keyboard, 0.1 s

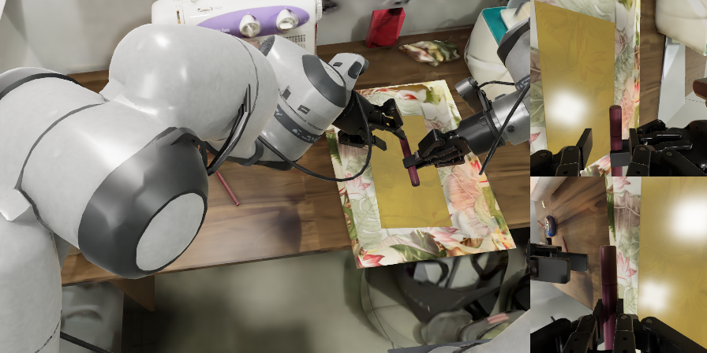R 278 762 441, -74 66 -6, 66 75 4, 16. L 235 739 486, 74 67 -4, 67 -74 5, 42. Camera 873, -3 88 48, 100 3 0

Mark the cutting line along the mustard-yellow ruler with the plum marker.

R> x16
